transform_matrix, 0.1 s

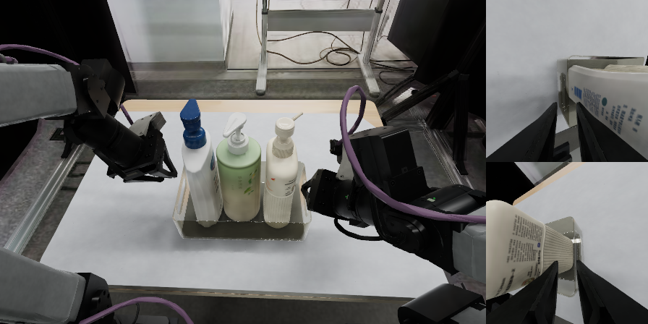R 236 -104 108, 63 37 -69, 4 -89 -45, 26. L 266 174 112, 19 -40 -90, 0 -91 41, 26. Camera -77 -2 543, 66 5 -75, 4 -100 -3
right matrix: 0.777 0.035 0.628 0.236 -0.257 -0.894 0.368 -0.104 0.575 -0.447 -0.685 0.108; gripper: 0.026
left matrix: 0.983 -0.001 0.186 0.266 0.076 -0.911 -0.405 0.174 0.170 0.412 -0.895 0.112; gripper: 0.026

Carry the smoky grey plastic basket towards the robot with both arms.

right matrix: 0.818 -0.004 0.575 0.202 -0.230 -0.918 0.322 -0.127 0.527 -0.396 -0.752 0.119
left matrix: 0.989 0.002 0.147 0.253 0.061 -0.915 -0.398 0.192 0.134 0.403 -0.906 0.140
